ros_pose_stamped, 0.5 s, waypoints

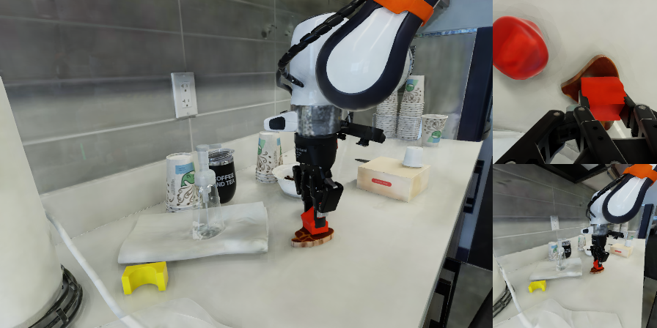R 383 142 44, -2 -1 -100, -94 35 1, 34. Camera 71 535 314, 76 -57 -31, -61 -79 -4
pose: {position: {x: 0.3828, y: 0.1420, z: 0.0443}, orientation: {x: 0.572, y: -0.820, z: -0.001, w: 0.009}}
gripper: {position: 0.0338}

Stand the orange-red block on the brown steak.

pose: {position: {x: 0.3838, y: 0.1426, z: 0.0403}, orientation: {x: 0.571, y: -0.821, z: 0.001, w: 0.004}}
gripper: {position: 0.0000}
